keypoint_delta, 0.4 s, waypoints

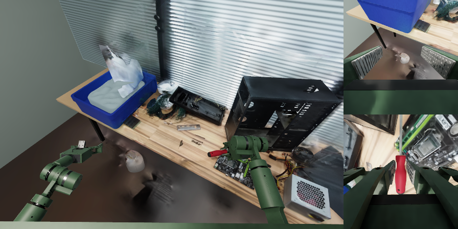R 294 820 490, -11 89 44, 20 45 -87, 27. L -435 772 507, -2 66 75, 100 3 0, 85. Base. Camera 903, 0 72 69, 100 0 0

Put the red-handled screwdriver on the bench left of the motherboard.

R405504507485509476480486524 B500500502
